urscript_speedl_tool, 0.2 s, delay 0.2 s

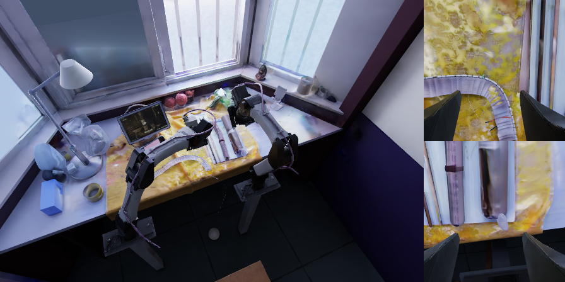R 139 896 782, -11 88 47, 97 -2 26, 63. L -88 971 723, -15 71 68, 95 -9 31, 60. Camera 1101, 0 80 60, 100 0 0

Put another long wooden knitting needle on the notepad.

speedl(in_tool([-0.001, 0.003, -0.003, 0.00, -0.02, -0.01]), a=5) # right
rq_move(0) # right
speedl(in_tool([0.000, 0.000, 0.000, 0.00, 0.00, 0.00]), a=5) # left
rq_move(79) # left
